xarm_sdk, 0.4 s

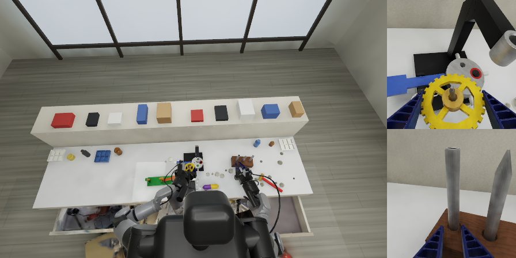R 441 -312 61, 96 26 -13, 26 -97 1, 24. L 410 33 117, 77 -33 -54, -23 -94 24, 76. Camera 31 19 1317, 49 -2 -87, -5 -100 0
right.set_servo_cartesian([440.7, -311.5, 61.5, 177.6, -82.7, 17.4])
right.set_gripper_position(196)
left.set_servo_cartesian([410.5, 32.9, 117.3, 155.9, -53.3, 6.3])
left.set_gripper_position(624)

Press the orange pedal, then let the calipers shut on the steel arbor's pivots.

right.set_servo_cartesian([424.9, -275.2, 78.7, 164.1, -80.6, 30.0])
right.set_gripper_position(150)
left.set_servo_cartesian([412.3, 50.2, 123.4, 151.4, -47.3, 19.1])
left.set_gripper_position(284)
